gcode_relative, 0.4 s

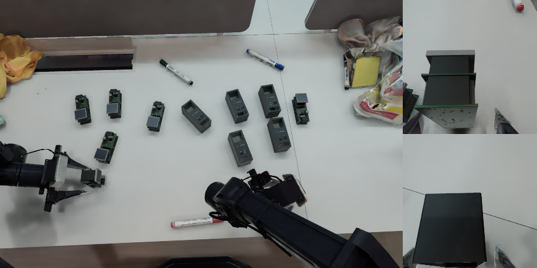R 260 -223 64, 29 -75 -59, -94 -35 -1, 63. L 318 303 53, 1 -85 -53, -100 0 -1, 58. Camera 158 -3 756, 38 -2 -93, -3 -100 1

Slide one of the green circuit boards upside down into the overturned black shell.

T1 G91 G1 X-0.2 Y-0.6 Z-0.1 A-0.1 B0.1 C0.1 S63.4
T2 G91 G1 X0.0 Y0.0 Z0.0 A0.2 B0.2 C0.1 S58.0
